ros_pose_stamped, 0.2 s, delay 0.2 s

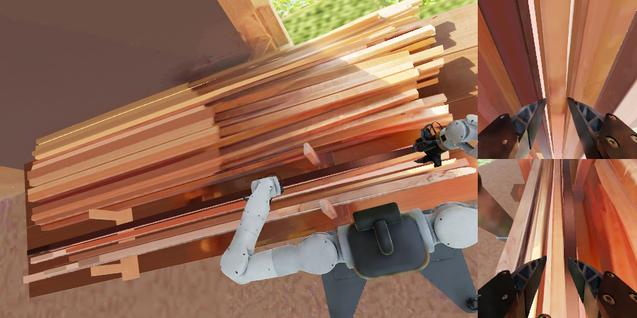R 280 -210 144, 0 55 -83, 100 1 0, 36. L 277 445 99, 1 34 -94, -100 0 0, 37. Camera 1 5 1708, 28 29 -92, -20 -92 -35
right_pose: {position: {x: 0.2796, y: -0.2097, z: 0.1437}, orientation: {x: -0.674, y: -0.679, z: -0.205, w: 0.205}}
right_gripper: {position: 0.0364}
left_pose: {position: {x: 0.2773, y: 0.4448, z: 0.0986}, orientation: {x: -0.696, y: 0.697, z: 0.119, w: 0.122}}
left_gripper: {position: 0.0371}

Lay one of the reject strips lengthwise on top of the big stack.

right_pose: {position: {x: 0.2787, y: -0.2093, z: 0.1359}, orientation: {x: -0.674, y: -0.680, z: -0.204, w: 0.205}}
right_gripper: {position: 0.0357}
left_pose: {position: {x: 0.2765, y: 0.4454, z: 0.0910}, orientation: {x: -0.697, y: 0.696, z: 0.120, w: 0.122}}
left_gripper: {position: 0.0356}
